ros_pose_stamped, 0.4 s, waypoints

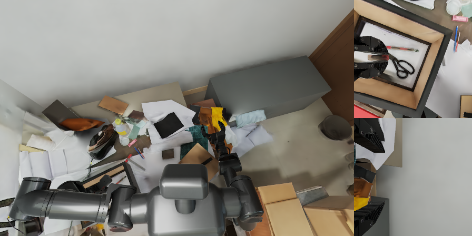R 490 -229 246, 96 15 -24, 16 -99 3, 105. L 90 464 169, 12 -13 -98, -73 -68 0, 15. Camera 28 21 1394, 41 -2 -91, -6 -100 -1
right_pose: {position: {x: 0.4900, y: -0.2289, z: 0.2456}, orientation: {x: -0.785, y: -0.072, z: -0.614, w: 0.039}}
right_gripper: {position: 0.1052}
left_pose: {position: {x: 0.0903, y: 0.4639, z: 0.1691}, orientation: {x: 0.913, y: -0.398, z: 0.082, w: 0.037}}
left_gripper: {position: 0.0146}

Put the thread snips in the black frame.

left_pose: {position: {x: 0.0591, y: 0.4781, z: 0.1271}, orientation: {x: 0.887, y: -0.453, z: 0.078, w: 0.040}}
left_gripper: {position: 0.0000}
